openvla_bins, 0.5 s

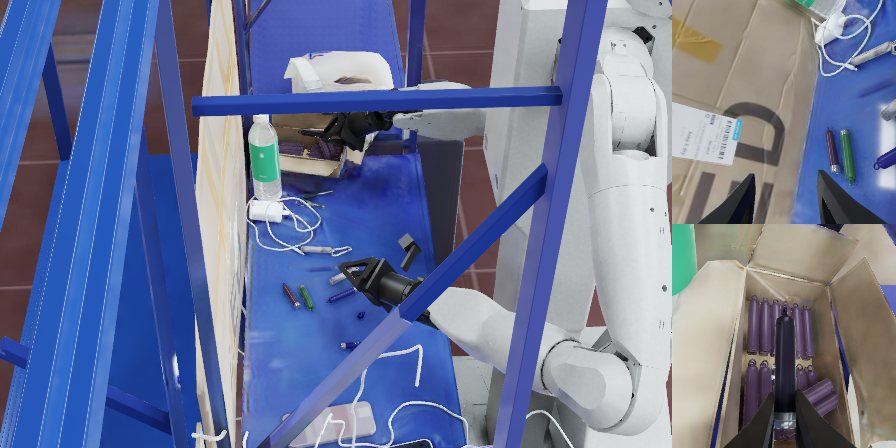R -19 -193 2372, -72 23 66, 18 -86 49, 12. L 27 90 2028, -75 -28 60, 43 49 76, 37. Camera 1564, 0 -74 -68

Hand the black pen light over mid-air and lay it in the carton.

136 115 140 138 145 138 0 128 128 128 128 128 128 108
